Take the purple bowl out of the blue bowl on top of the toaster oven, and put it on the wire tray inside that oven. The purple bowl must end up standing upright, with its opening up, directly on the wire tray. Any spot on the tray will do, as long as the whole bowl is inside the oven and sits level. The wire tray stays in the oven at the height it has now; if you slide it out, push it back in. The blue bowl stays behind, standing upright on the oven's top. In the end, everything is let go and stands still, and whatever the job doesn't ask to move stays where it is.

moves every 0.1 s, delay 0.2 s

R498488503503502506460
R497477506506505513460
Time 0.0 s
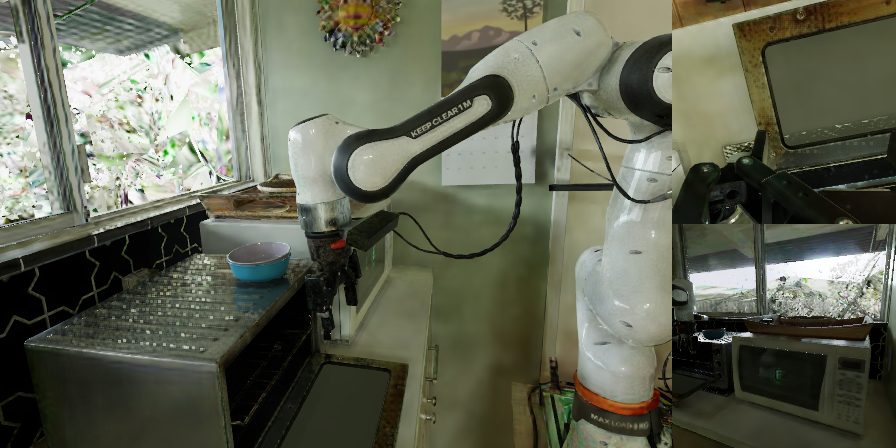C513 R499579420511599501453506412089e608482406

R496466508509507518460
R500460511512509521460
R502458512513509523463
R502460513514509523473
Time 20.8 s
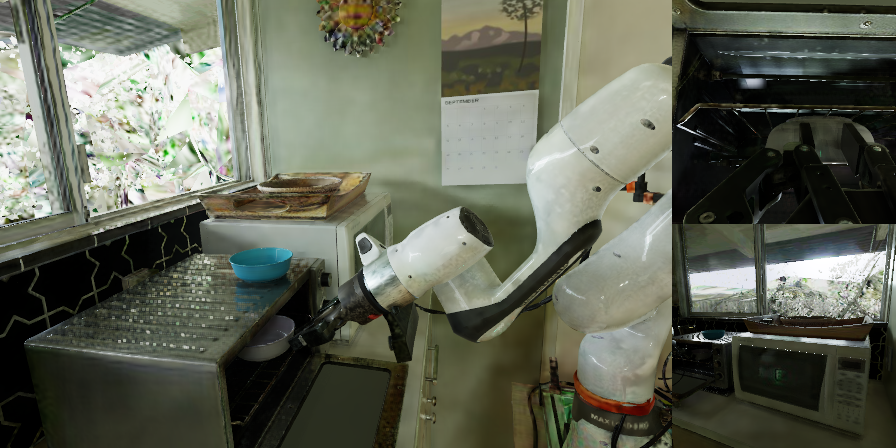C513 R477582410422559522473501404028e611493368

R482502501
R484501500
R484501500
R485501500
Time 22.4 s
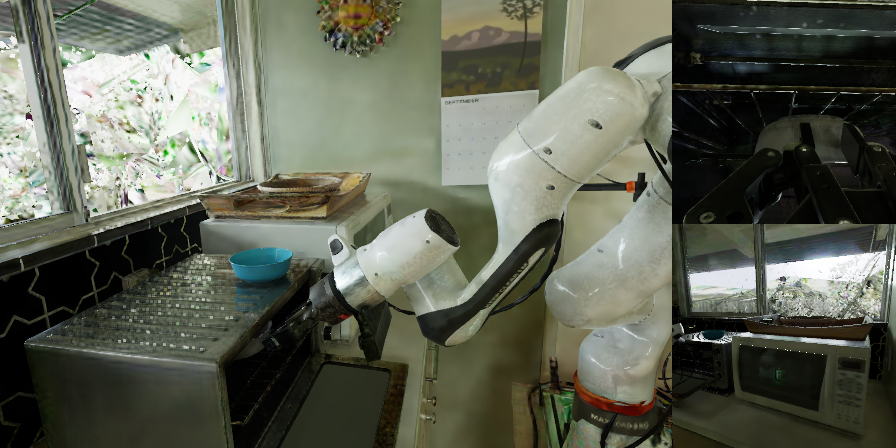C513 R466582412422559520475500403028e600492372

hold
hold
hold
hold
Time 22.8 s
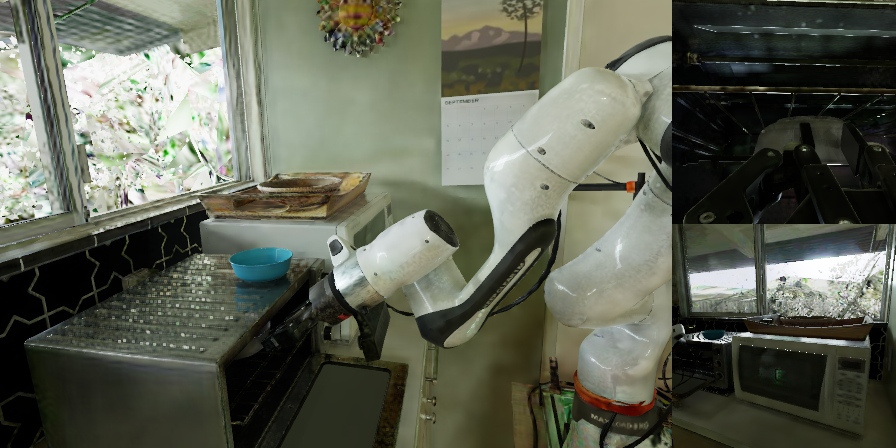C513 R466582412421559520476500403028e599492373

R514490496500501500540
R527481493500501500540
R539474490500501499540
R548474488501501498540
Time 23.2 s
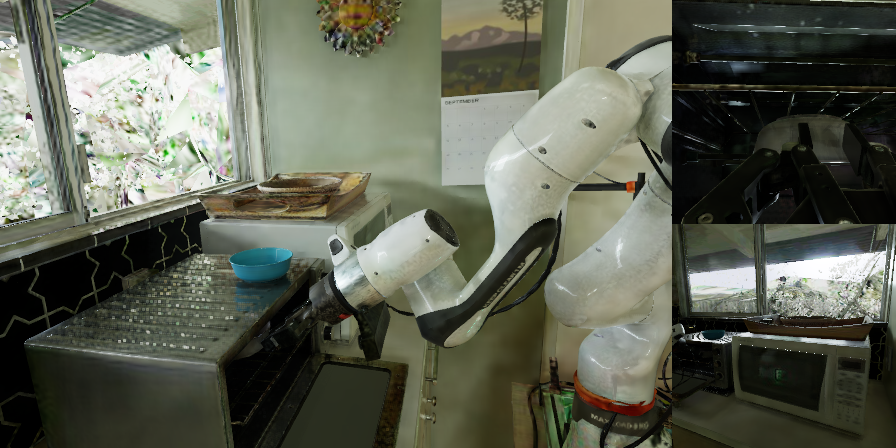C513 R467580411420558519476499403041e604491374

R552474488501501498538
R554473489501502498528
R542480493501503499519
R530488497501503499510
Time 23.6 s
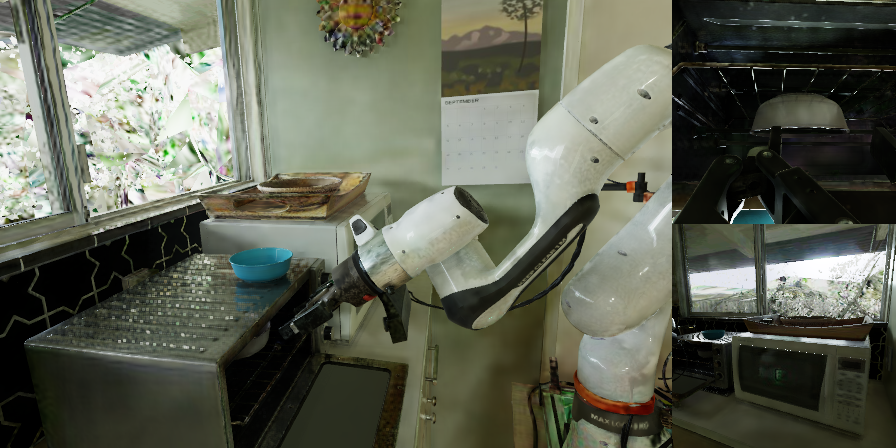C513 R478572408421558518478499403079e620488378

R519496501501503499500
R513502504500504499500
R510503505500503498500
R509504504499503498500
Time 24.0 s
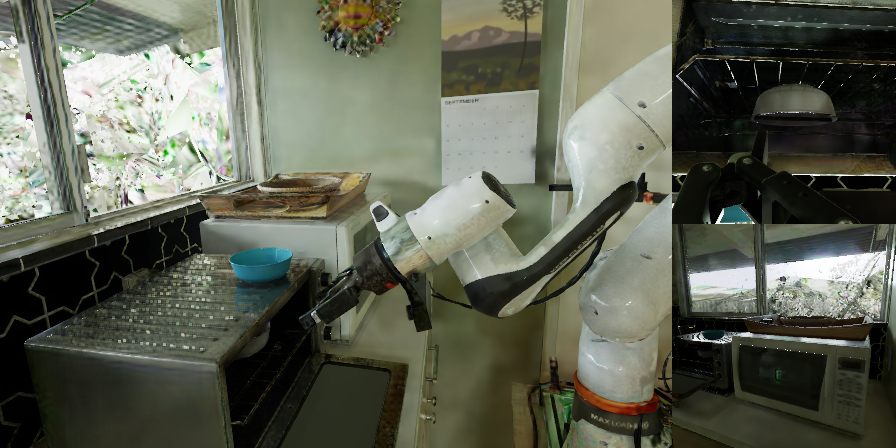C513 R484568406420558518478500402088e631489381

R507502502
R505500500
R503500499
hold
